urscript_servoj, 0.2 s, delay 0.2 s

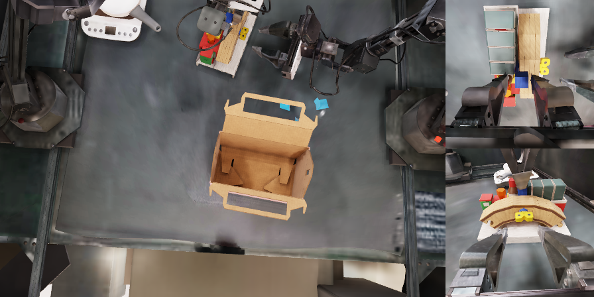R joints -31 25 52 -17 -67 6, 189 -52 71, 27 94 -20, 96 -28 -3, 41. L joints 27 30 -20 -1 82 133, 214 29 114, -5 3 -100, -30 -95 -2, 31. Camera -259 20 928, 20 0 -98, 6 -100 1
servoj([-0.5467, 0.4312, 0.9103, -0.2907, -1.1735, 0.1134]) # right
rq_move(103) # right
servoj([0.4746, 0.5186, -0.3413, -0.0224, 1.4371, 2.3247]) # left
rq_move(141) # left

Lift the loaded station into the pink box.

servoj([-0.5648, 0.4108, 0.9459, -0.3005, -1.1834, 0.0993]) # right
rq_move(100) # right
servoj([0.5034, 0.4578, -0.4179, -0.1268, 1.5768, 2.1993]) # left
rq_move(139) # left
